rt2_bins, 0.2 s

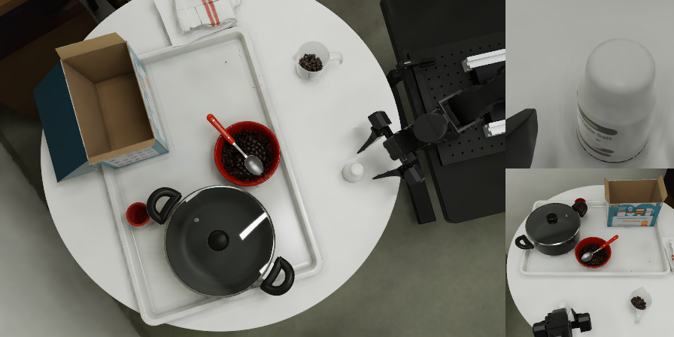R 360 104 66, 79 23 -57, 28 -96 0, 66. Camera 663 213 1138, -3 -15 -99, -97 23 -1

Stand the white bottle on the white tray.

0 139 131 117 128 128 128 51
